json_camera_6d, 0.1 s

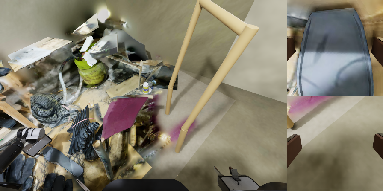R 417 387 716, 1 -10 99, 100 0 -1, 74. L -708 401 997, -7 64 77, 54 -62 57, 74. Base. Camera 1024, -1 -66 -75
{"right": {"position": [0.417, 0.387, 0.716], "rotation": [-0.006, -0.995, -0.102, 1.000, -0.004, -0.013], "gripper": 0.074}, "left": {"position": [-0.708, 0.401, 0.997], "rotation": [-0.836, -0.459, 0.302, 0.544, -0.619, 0.566], "gripper": 0.074}, "base": [0.000, 0.000, 0.000]}

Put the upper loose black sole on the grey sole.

{"right": {"position": [0.417, 0.387, 0.716], "rotation": [-0.006, -0.995, -0.102, 1.000, -0.005, -0.013], "gripper": 0.074}, "left": {"position": [-0.706, 0.391, 0.986], "rotation": [-0.834, -0.459, 0.306, 0.547, -0.617, 0.565], "gripper": 0.074}, "base": [0.000, 0.000, 0.000]}
